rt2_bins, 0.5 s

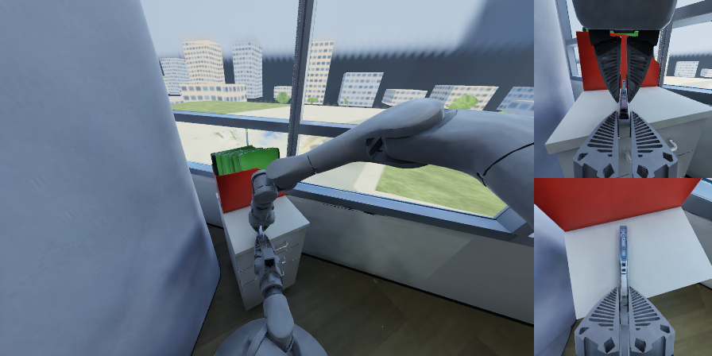R 521 51 54, 30 6 -95, 19 -98 0, 17. L 497 45 14, 96 18 -20, 18 -98 0, 26. Base. Camera 50 25 638, 84 0 -54, 0 -100 1

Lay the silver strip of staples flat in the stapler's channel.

0 130 128 138 128 128 128 215 128 128 128 128 128 128 222 128 128 128
